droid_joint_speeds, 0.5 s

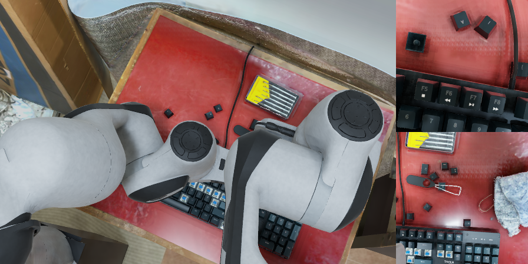R joints 0 -38 0 -158 1 121 45, 332 -232 303, -1 2 -100, -3 -100 -2, 78. L joints -29 6 -13 -157 5 163 -7, 285 -41 94, 0 0 -100, 9 -100 0, 0. Camera 117 -108 1166, 23 8 -97, 31 -95 0

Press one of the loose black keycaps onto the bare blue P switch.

[0.00, 0.00, 0.00, 0.00, 0.00, 0.00, 0.00, 0.00, 0.11, 0.10, -0.04, 0.15, -0.37, -0.23, 0.47, 0.81]
